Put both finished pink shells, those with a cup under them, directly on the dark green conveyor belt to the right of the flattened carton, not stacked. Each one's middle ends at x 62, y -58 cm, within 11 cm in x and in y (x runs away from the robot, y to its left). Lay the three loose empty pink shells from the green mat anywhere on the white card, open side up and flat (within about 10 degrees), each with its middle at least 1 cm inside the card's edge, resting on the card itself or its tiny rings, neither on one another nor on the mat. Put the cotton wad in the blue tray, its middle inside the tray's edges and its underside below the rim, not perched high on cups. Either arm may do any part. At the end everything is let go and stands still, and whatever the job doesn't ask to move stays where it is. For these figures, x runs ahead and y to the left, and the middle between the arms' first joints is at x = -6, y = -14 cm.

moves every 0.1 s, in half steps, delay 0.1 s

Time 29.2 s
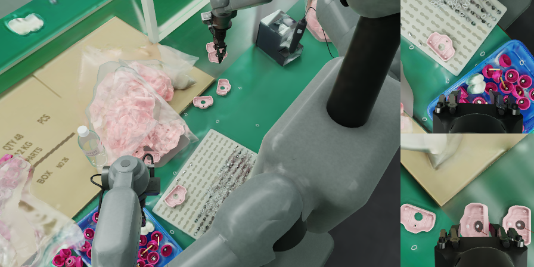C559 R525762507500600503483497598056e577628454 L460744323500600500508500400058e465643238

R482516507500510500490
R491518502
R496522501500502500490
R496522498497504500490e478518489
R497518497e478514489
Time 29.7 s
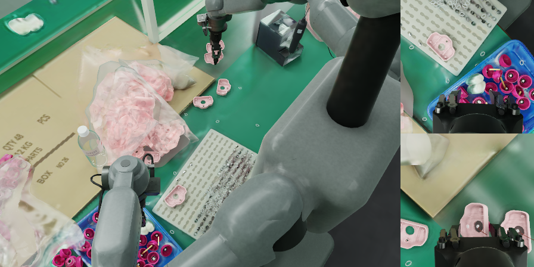C559 R521767509500600503490497599056e572636453 L460744323500600500508500400058e465643238

R501514504
R501516502
R500516500500502500490
R499516498
R497510500
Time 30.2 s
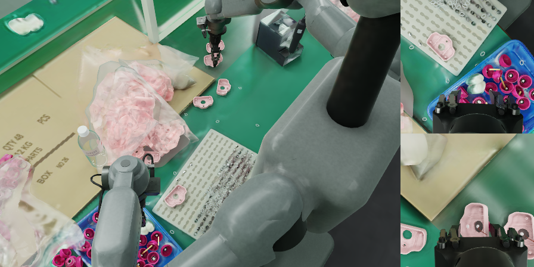C559 R521770509500600502491498600056e568639451 L460744323500600500508500400058e465643238

R499504498
hold
hold
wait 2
R498498501500500500519
R498500501500500500519
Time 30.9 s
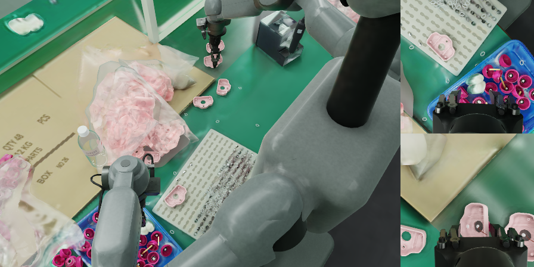C559 R521771509500600502492498600057e568640451 L460744323500600500508500400058e465643238

R500500500500500500516
R500502497500500500505
hold
hold
hold
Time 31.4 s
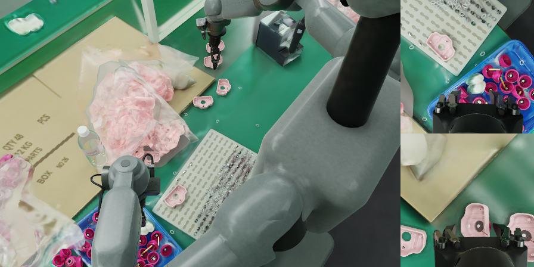C559 R521771509500600502492498600074e568639451 L460744323500600500508500400058e465643238

R500472500500498500500
R499446498500494500500
R497436500502480499500
R499440493500468500500
R496456477500462500500
R493468470500462500500
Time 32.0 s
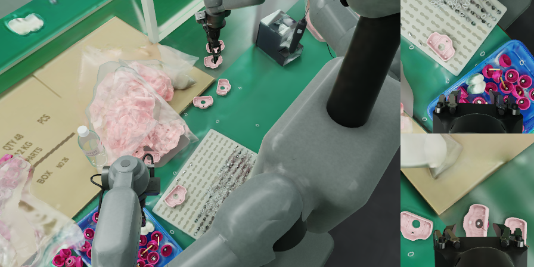C559 R519760507499600502474498597074e570629452 L460744323500600500508500400058e465643238

R491484458499462498500
R493494454500464497500
R495500450500462497500
R498500447499462498500
R508500450499462498500
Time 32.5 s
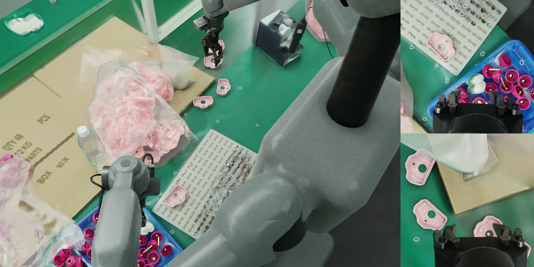C559 R517757497500600502443498582074e571619451 L460744323500600500508500400058e465643238

R513500450499462498500
R521500454499462498500
R525500455500462500500
R533500462500464500500
R539500462499464498500
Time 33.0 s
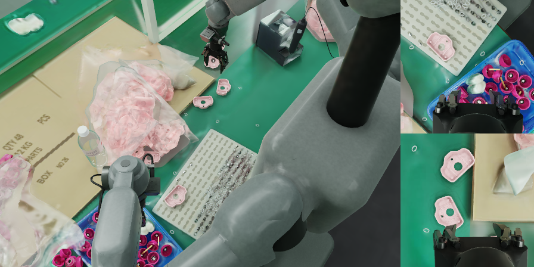C559 R521757485499600502418498557074e572612451 L460744323500600500508500400058e465643238

R527498480499480498500
R523502481499482498500
R523504481502476499500
R526506478500478497500
R515502487499488498500
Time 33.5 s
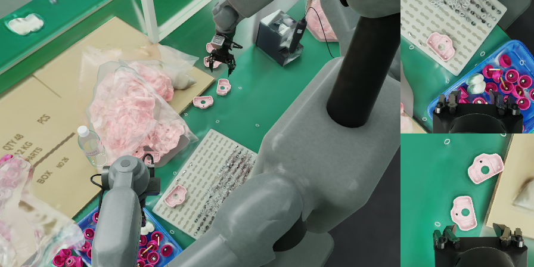C559 R527757479500600501407499536074e575607450 L460744323500600500508500400058e465643238

R509506490500490500500
R508510491500488500500
R510512487499488498500
R509510490500490500500
R510512487499490498500
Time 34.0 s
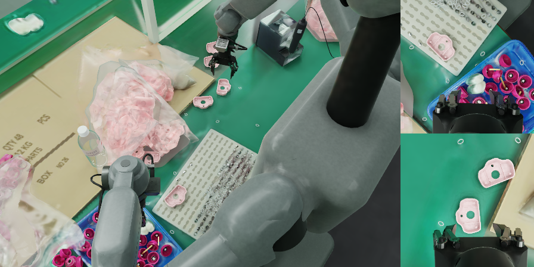C559 R528759477499600501403499526074e575607450 L460744323500600500508500400058e465643238

R510510487499490498500
R508510491500490500500
R506508492
R505504496
R503502497
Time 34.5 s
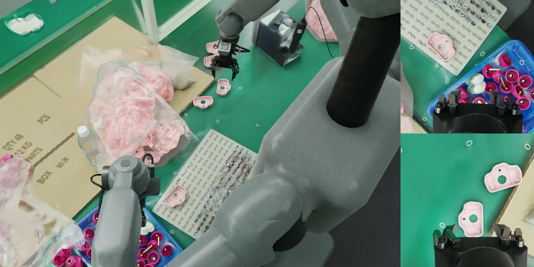C559 R529760475499600501402499520074e574607450 L460744323500600500508500400058e465643238

R503502497
hold
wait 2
R503520500
R504536499
R506538498
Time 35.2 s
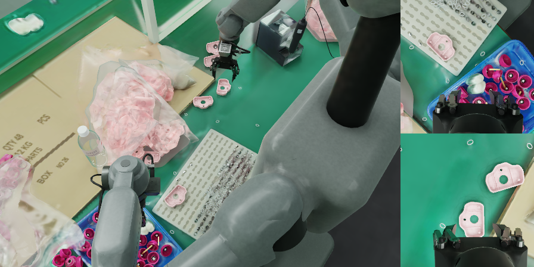C559 R530763475499600501402499519074e574608450 L460744323500600500508500400058e465643238

R502530499
R500522500
R500518500
R498516501
R497514503
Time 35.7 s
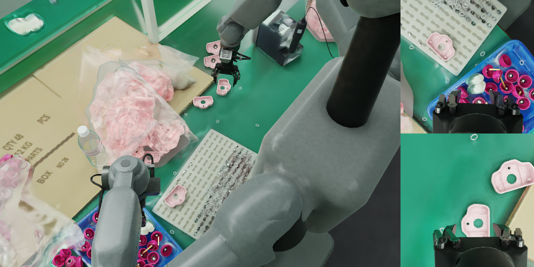C559 R531770474500600501402500519074e572614451 L460744323500600500508500400058e465643238

R498512501
R498512501
R497510500499500498500
R497506500
R496502501
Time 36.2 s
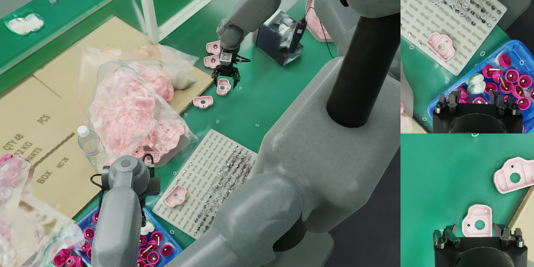C559 R532773474501600500402500519074e571616451 L460744323500600500508500400058e465643238

hold
hold
R497498500
R497498500
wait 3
R498498501501500502460
R498498501501500502460
R500500500500500500460
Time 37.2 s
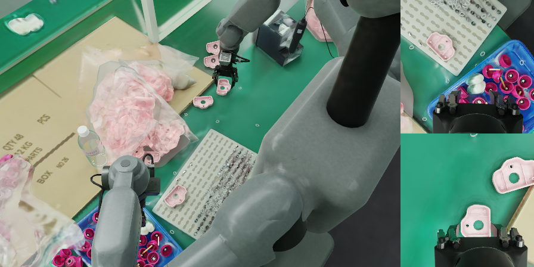C559 R531773474500600500402500519059e571616451 L460744323500600500508500400058e465643238

R501500502502500499460
R501500502500500500460
R502502499500500500460
R501474494500504500490
R500448490501508502490
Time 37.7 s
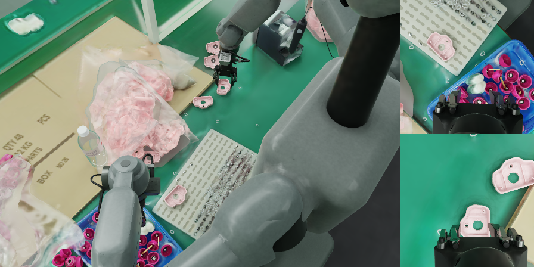C559 R531772474500600500402500520055e571615451 L460744323500600500508500400058e465643238

R492442475501518502490
R491452455500526500490
R488468435498528501490
R484478430498532501490
R486488426498532501490
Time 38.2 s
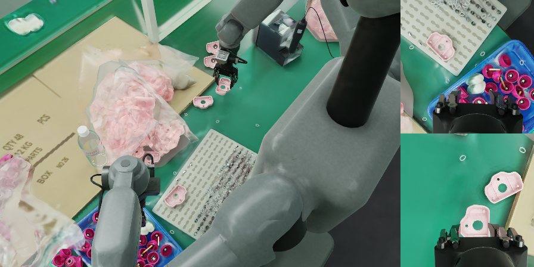C559 R530762464501600501408500540055e575606450 L460744323500600500508500400058e465643238

R483494426500532503490
R486496423498532501490e514508507
R486496423498532501490e508510506
R485496422498532501490
R489498421497532500490
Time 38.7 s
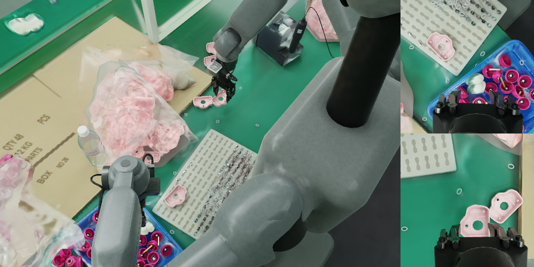C559 R526760445500600502428499569055e576606450 L460744323500600500508500400058e465643238

R487498422497532500490
R489498424498532501490e474502490
R487498422498532501490e464496485
R490496428500530500490
R487496425498530501490
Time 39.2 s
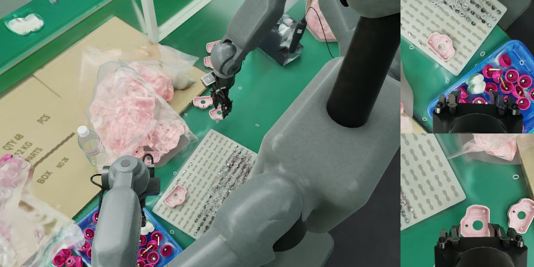C559 R523759429500600502451499587055e572608449 L460744323500600500508500400058e465643238

R489498421497530500490e456500482
R489502421497530500490e439492470
R489502431502528499490
R494502458502516499490
R495512460499512498490e453496471
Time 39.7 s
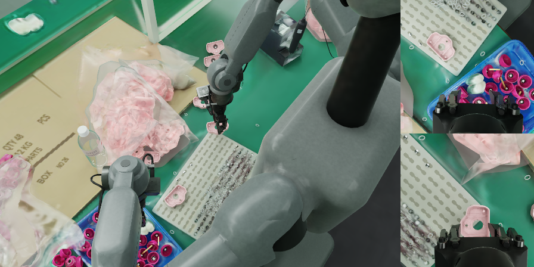C559 R520759410500600501478499598055e562610445 L460744323500600500508500400058e465643238

R494520461500518500490e449500470
R495520465502514499490
R499512477502506499490
R498516488500502500490
R498520494
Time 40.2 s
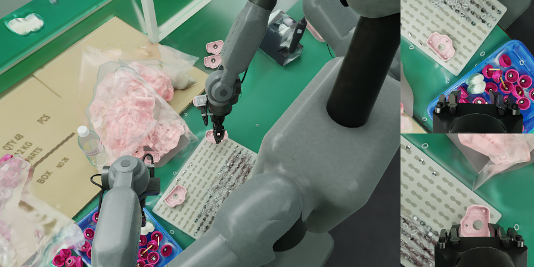C559 R519762404500600501489499599055e555611441 L460744323500600500508500400058e465643238

R501522494500502500490
R501520494
R502518496500502500490
R500516500
R502514499502502499490
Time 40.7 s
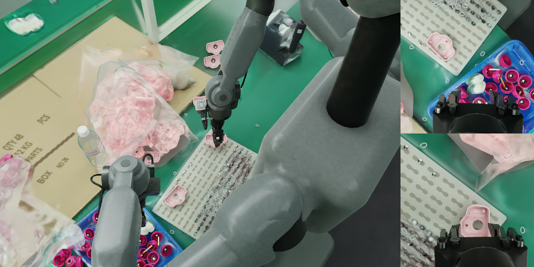C559 R519767403500600500491500600055e553615441 L460744323500600500508500400058e465643238

R502514499
R500512497499502498490
R500506500e505512506
Re505508506
hold
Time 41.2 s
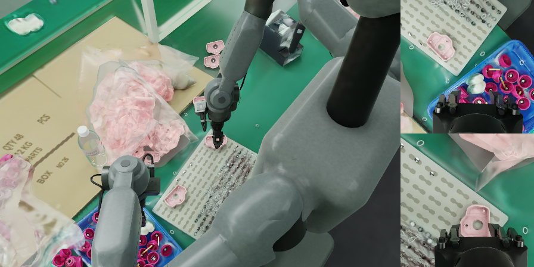C559 R519769403501600500492500600055e553618441 L460744323500600500508500400058e465643238

hold
hold
R500500500500500500519
R500500500500500500519
R500500500500500500516
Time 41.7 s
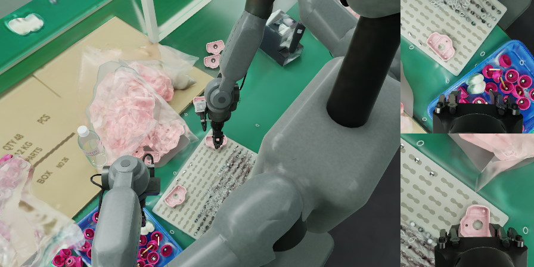C559 R519769403501600500492500600062e553618442 L460744323500600500508500400058e465643238

R500500500500500500505
hold
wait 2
R500476503
R498450504500500503500
R492442522500500510500
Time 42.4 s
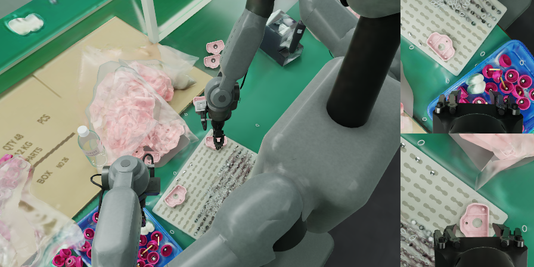C559 R519765403500600500492500600073e556615443 L460744323500600500508500400058e465643238

R492446538500500516500
R495464554498502517500
R496480563498502517500
R498494569498502517500e559486524
R499502568498502517500e558494522
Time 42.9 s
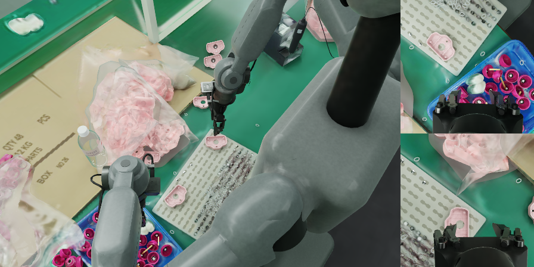C559 R517757414486599499491499600073e569608448 L460744323500600500508500400058e465643238

R499506571498502517500
R496508571498504517500
R498508572498504517500
R498508569498502517500
R499510571498504517500
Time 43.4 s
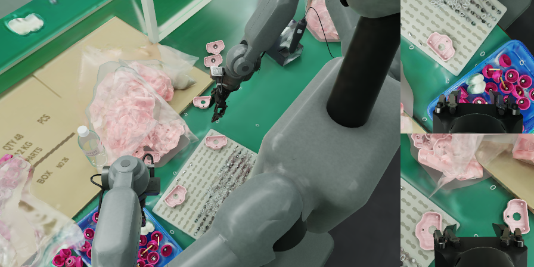C559 R514759432469595498491499600073e583609453 L460744323500600500508500400058e465643238

R498510569498504517500
R501510564499502514500
R502510556499502511500
R501508546498502510500e533520509
R504506523e524516506
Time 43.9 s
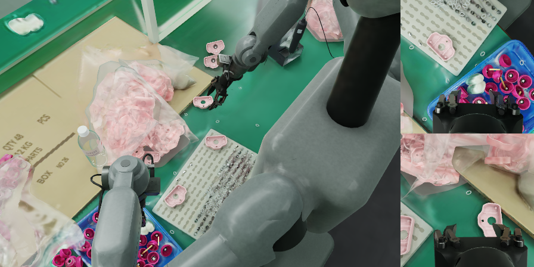C559 R513760445457590497491499600073e592613456 L460744323500600500508500400058e465643238

R501504520498502504500
R496502517499500506500
R498504523499500506500
R502504514
R503504516500502503500
